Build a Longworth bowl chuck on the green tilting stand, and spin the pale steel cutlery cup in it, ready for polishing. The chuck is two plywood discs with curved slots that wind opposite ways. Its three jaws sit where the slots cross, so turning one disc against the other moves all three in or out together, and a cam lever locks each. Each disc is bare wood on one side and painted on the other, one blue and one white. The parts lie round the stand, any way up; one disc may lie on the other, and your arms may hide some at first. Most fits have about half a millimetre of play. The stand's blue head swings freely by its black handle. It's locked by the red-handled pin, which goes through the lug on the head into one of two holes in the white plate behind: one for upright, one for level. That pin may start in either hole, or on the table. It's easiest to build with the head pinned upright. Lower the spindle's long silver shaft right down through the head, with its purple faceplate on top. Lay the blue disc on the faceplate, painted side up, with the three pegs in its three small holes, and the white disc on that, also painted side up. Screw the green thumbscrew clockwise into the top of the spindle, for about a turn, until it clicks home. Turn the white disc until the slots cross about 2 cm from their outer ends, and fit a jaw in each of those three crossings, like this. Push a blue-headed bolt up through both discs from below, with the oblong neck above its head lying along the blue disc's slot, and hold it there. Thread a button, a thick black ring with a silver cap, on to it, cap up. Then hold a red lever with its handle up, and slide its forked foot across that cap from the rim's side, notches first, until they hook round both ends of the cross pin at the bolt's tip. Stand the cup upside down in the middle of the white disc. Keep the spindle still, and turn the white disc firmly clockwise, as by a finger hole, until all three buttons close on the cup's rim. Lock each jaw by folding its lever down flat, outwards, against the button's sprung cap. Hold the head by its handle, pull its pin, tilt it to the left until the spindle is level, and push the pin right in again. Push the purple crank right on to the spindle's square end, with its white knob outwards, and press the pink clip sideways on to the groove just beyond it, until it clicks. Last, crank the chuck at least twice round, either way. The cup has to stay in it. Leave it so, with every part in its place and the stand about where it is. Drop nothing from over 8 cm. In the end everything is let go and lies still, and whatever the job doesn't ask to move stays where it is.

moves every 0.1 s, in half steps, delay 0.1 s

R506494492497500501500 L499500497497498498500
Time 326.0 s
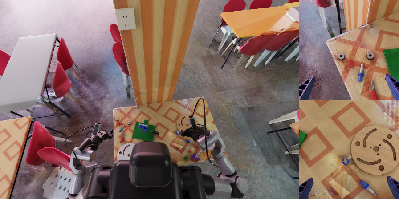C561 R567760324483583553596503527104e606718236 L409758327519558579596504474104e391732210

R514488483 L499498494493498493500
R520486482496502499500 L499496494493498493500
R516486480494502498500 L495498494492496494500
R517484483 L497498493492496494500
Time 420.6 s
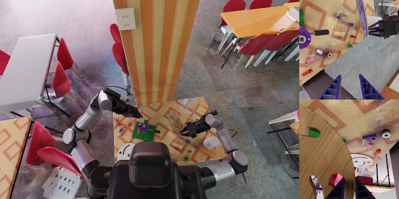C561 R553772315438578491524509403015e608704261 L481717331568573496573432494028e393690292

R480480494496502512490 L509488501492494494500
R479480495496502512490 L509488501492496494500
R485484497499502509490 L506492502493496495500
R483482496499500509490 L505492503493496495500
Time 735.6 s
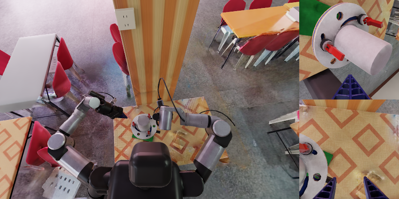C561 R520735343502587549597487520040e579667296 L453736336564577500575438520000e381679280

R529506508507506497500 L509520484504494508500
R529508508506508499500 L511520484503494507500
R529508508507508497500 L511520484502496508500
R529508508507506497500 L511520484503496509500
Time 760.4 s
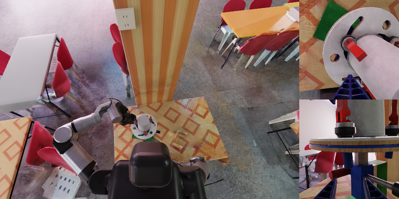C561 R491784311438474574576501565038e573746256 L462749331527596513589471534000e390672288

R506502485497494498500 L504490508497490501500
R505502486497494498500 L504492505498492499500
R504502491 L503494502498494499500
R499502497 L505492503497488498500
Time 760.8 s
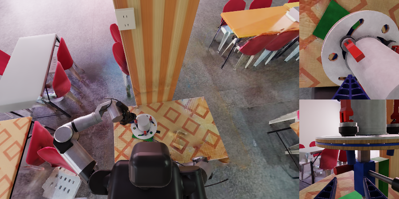C561 R492784308435476572574501567038e577745256 L463748332526596513587471540000e391671289

R497502498 L505490506496482499500
L507488507496482499500
L507490505496484499500
L504494505496484499500
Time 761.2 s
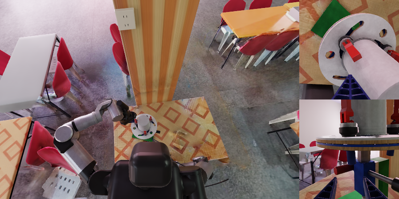C561 R492784308435476572574501567038e577744256 L464746333525596513581472552000e392671289

L505494506494482498500
L505494503494482498500
Re502502490 L505494503496484499500
Re502502490 L505498503494482498500
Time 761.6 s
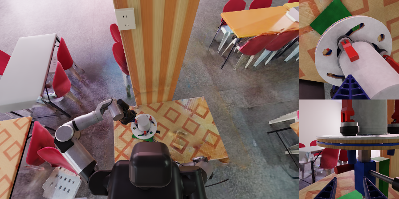C561 R491784307434476571573501568038e577744256 L464745334524596513573473563000e393670290

R505500503 L507498505494478498500
R503500502 L505498506494476498500
L507500505494482498500
L505504503494484498500
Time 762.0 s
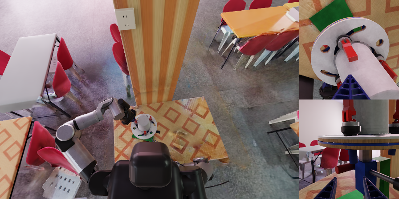C561 R491784307435476572574501567038e577745255 L465745335524596512562476575000e394670291

L505504503496484499500
L505504503496486499500
L505504503496488499500
L503502502498494499500
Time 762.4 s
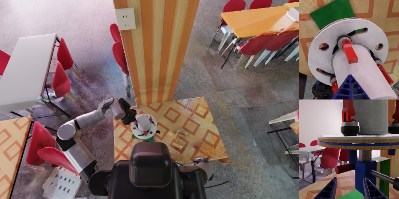C561 R492784308435476572574501567038e577745255 L466746335523597511554478582000e395670291

hold
hold
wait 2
L508510506
L515522510499502502500
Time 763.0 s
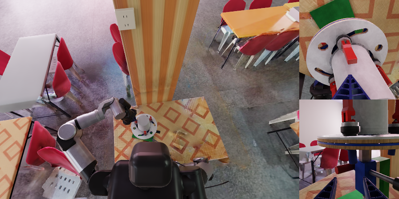C561 R492784308435476572574501567038e577745255 L467747336523597511553478582000e395671292

L510532507
L502534504
L490522508
L482506512
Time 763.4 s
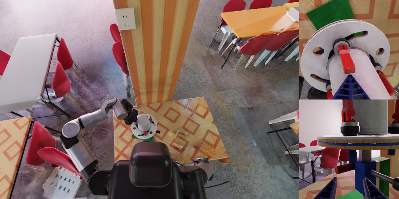C561 R492784308435476572574501567038e577745255 L467752337523597510555479581000e397673294

L479500517
L477502516
L477504516
L477508516
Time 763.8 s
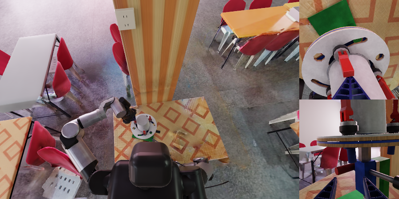C561 R492784308435476572574501567038e577745255 L463753340523597510555479581000e396674293

L479510517
L480514515
L481516514
L479520512
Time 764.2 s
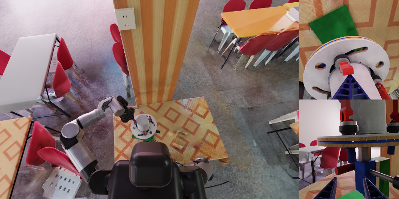C561 R492784308435476572574501567038e577745255 L460755343523597510555478581000e395676293

L483522510
L485520507
L489516505
L493512503
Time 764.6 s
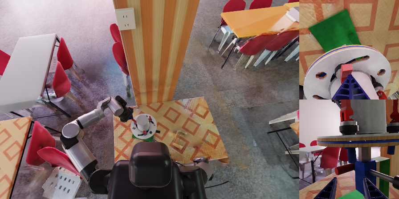C561 R492784308435476572574501567038e577745255 L458758344523597510554478581000e395677293

L496510502
L496512502
L496514502
L497514501
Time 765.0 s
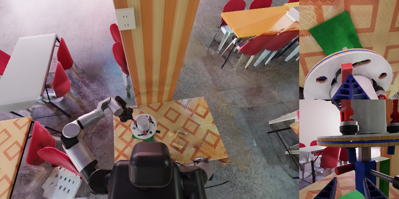C561 R492784308435476572574501567038e577745255 L457760345523597511554478581000e395678293

L497512501
L499508502
L500504500
L498504499
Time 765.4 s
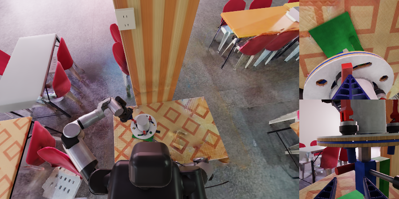C561 R492784308435476572574501567038e577745255 L457761345523597511554478581000e395679293

L498504499
L498504499
L498504499
L498504499
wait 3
R508498510500502500461
R516496519497506501461
R520494524497508501477
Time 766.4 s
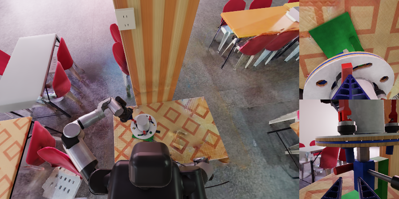C561 R493784309436477573575502566003e578744255 L457762345523597511554478581000e395679293

R518492520500508500500
R520494521500508500500
R520494521497508501500
R520494521497508501500
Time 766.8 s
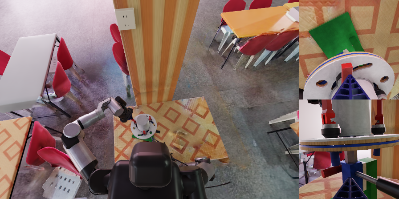C561 R498783314440477577579502561000e580743255 L457762345523597511554479581000e395679293

R513496514
R511498515500506500500
R515496520498508499500
R518494523497508501500
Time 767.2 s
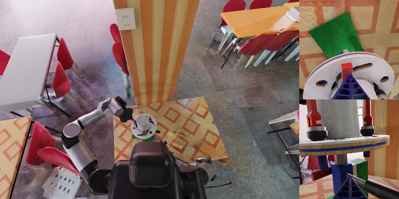C561 R501782318445478580582503557000e581742255 L457762345523597511554479581000e395679293

R518494523499508502500
R517496521499508502500
R518496523497508501500
R520496521497508501500
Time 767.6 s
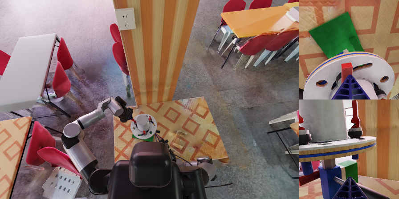C561 R505781322449479583585504553000e582742255 L457762345523597511554479581000e395679293

R513496514
R511496515500504500500
R516496519497506501500
R518494523497508501500
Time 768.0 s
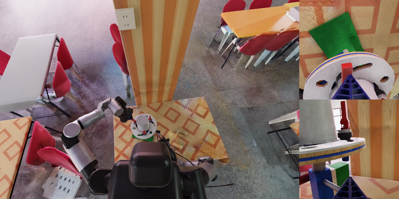C561 R508781325452480586587505549000e583741255 L457762345523597511554479581000e395679293

R518494523499508502500
R518496523499508502500
R518496523497508501500
R518494523497508501500
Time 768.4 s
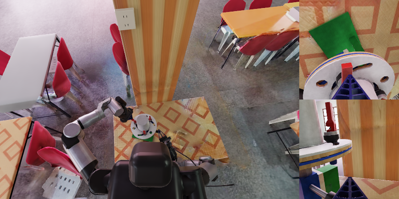C561 R512780330458481589590507544000e584740256 L457762345523597510554479581000e395679293

R511494515
R513494514500506500500
R516496519499508502500
R520496521499508502500
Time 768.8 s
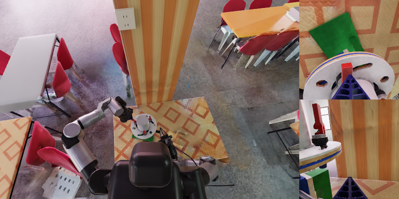C561 R515779333462482591591507540000e585739256 L457762345523597510554479581000e395679293

R520494521497508501500
R521494522497508501500
R520494521499508502500
R520494521499508502500
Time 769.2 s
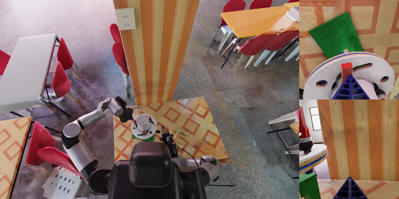C561 R520778338468483593594509534000e586739256 L457762345523597510554479581000e395679293

R513494514
R513496514499506502500
R517496517496508502500
R518494520496508502500
